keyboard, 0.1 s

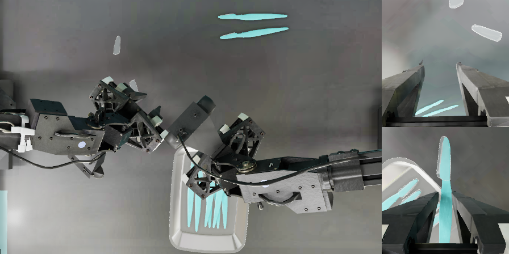R 20 760 -22, -25 94 22, 69 1 73, 9. L -100 815 57, 30 91 29, -72 2 69, 31. Camera 870, -2 100 1, 100 2 0

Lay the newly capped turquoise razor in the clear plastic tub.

R> s6 e4 x9 L> a2 w1 q3
